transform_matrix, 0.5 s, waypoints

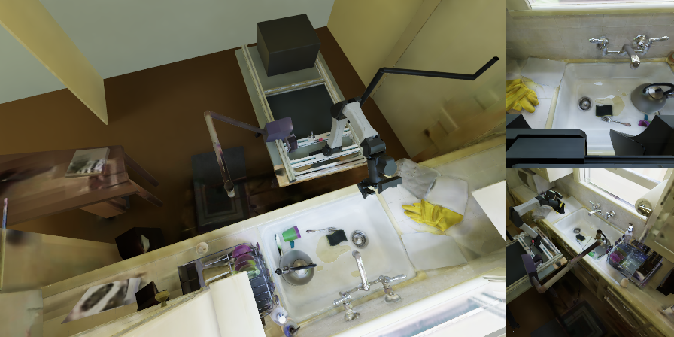R 336 2 253, 77 1 -64, 0 -100 -2, 73. Camera 452 -618 1313, -36 12 -93, 31 95 0
matrix: 0.643 -0.003 0.766 0.336 -0.020 -1.000 0.013 0.002 0.765 -0.024 -0.643 0.253; gripper: 0.073

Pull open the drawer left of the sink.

matrix: 0.639 0.188 0.746 0.302 0.174 -0.980 0.099 0.071 0.750 0.066 -0.658 0.238; gripper: 0.066
